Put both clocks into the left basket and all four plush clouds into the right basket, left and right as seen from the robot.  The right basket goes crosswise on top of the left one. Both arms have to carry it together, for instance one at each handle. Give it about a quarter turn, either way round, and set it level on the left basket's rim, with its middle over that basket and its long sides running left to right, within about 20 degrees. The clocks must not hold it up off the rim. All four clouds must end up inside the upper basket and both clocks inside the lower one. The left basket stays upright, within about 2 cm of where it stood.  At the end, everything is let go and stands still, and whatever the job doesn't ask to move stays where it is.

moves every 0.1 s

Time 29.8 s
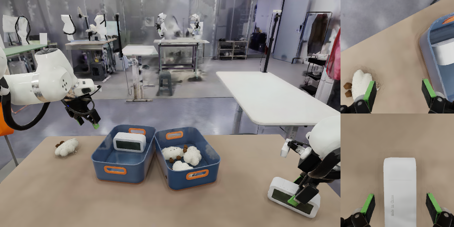C525 R595629371473594521560500580083e606505258 L408609448513594531591501460076e395517313

L442510519500503499500
L442514519500504499500
L456520516500503499500
L473524512
L493515505
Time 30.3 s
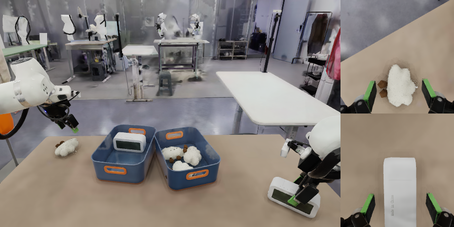C525 R595629371473594521560500580083e606505258 L385618454514594530590500457076e388522321

L499503503
L502496501
hold
hold
hold
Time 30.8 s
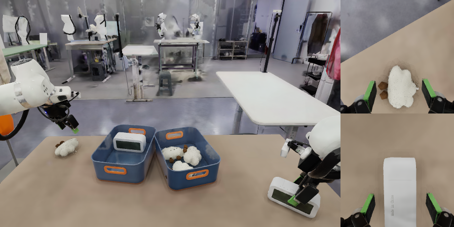C525 R595629371473594521560500580083e606505258 L385618455515594531590500456076e388523321

hold
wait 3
R500499500500500500460 L500512497500503500508
R500499500500500500460 L501525494500504500508
R500498499500500500460 L501538495500502500507
R499498499499500500460 L501540498
